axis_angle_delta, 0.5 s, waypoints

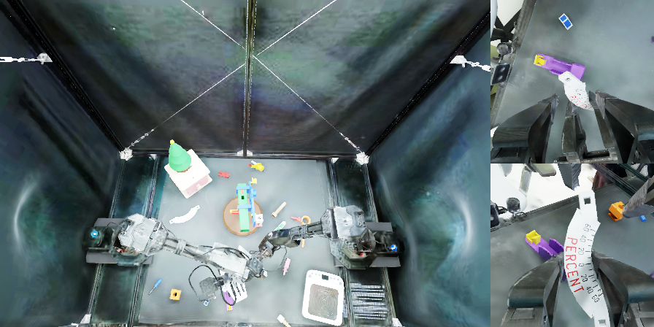R -150 37 93, -64 68 -35, 63 73 26, 27. L -167 57 156, -16 23 -96, 89 45 -5, 39. Camera -217 19 1256, 44 -1 -90, 1 -100 2

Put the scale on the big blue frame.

right position: 0.0 0.0 0.0; rotation: 0.37 0.93 -0.05 0.4; gripper: 0.0
left position: 0.2 -0.4 0.4; rotation: -0.51 -0.04 0.86 1.2; gripper: 4.0
